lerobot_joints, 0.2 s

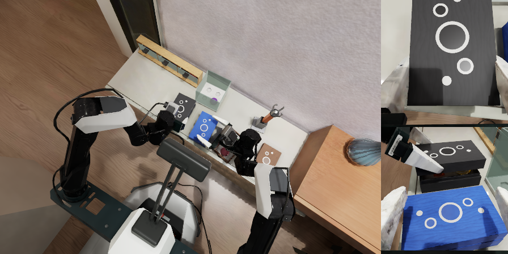R joints 27 119 -70 -45 51 -37, 415 10 97, 15 98 -14, 99 -15 -1, 101. L joints -38 103 -40 -54 39 -8, 404 151 67, 76 2 -65, 4 -100 1, 86. Camera 203 -33 888, 22 13 -97, 50 -87 0
{"right_j1.pos": 27.5, "right_j2.pos": 119.0, "right_j3.pos": -69.5, "right_j4.pos": -44.8, "right_j5.pos": 50.6, "right_j6.pos": -36.6, "right_grip.pos": 100, "left_j1.pos": -38.4, "left_j2.pos": 103.0, "left_j3.pos": -40.4, "left_j4.pos": -53.6, "left_j5.pos": 39.2, "left_j6.pos": -8.5, "left_grip.pos": 85}

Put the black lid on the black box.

{"right_j1.pos": 27.5, "right_j2.pos": 119.0, "right_j3.pos": -69.5, "right_j4.pos": -44.8, "right_j5.pos": 50.5, "right_j6.pos": -36.6, "right_grip.pos": 100, "left_j1.pos": -38.0, "left_j2.pos": 103.7, "left_j3.pos": -40.0, "left_j4.pos": -54.6, "left_j5.pos": 38.8, "left_j6.pos": -8.1, "left_grip.pos": 74}
